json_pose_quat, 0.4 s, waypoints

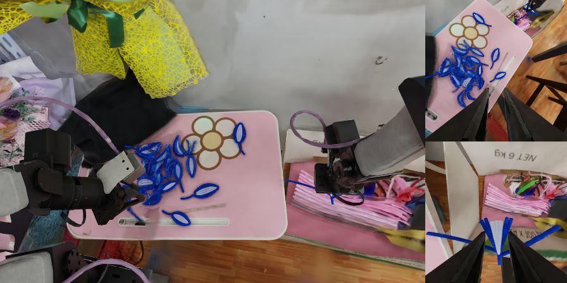R 319 -183 313, 19 -2 -98, 9 -100 4, 36. L 175 244 472, 30 -47 -83, -68 -71 16, 23. Camera 61 -2 1030, 41 17 -89, 19 -98 -10
{"right": {"position": [0.319, -0.183, 0.313], "rotation": [0.015, 0.994, 0.045, 0.094], "gripper": 0.036}, "left": {"position": [0.175, 0.244, 0.472], "rotation": [0.175, 0.897, -0.335, 0.230], "gripper": 0.023}}

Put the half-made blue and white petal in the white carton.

{"right": {"position": [0.338, -0.250, 0.187], "rotation": [-0.008, 0.989, 0.084, 0.122], "gripper": 0.033}, "left": {"position": [0.194, 0.180, 0.372], "rotation": [0.227, 0.752, -0.538, 0.306]}}
